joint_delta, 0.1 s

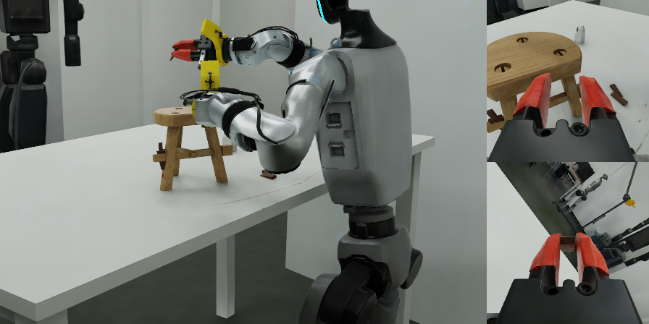R joints -82 -31 47 -10 36 60 -26, 414 25 268, 94 34 -4, 24 -58 78, 12. L joints 16 62 24 -41 -63 24 -30, 241 123 164, 63 -76 -16, -77 -64 1, 25. Camera -548 1095 352, 57 -79 -23, -81 -59 1

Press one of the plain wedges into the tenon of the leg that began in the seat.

R509530425528592526549488 L505498493501515495498501
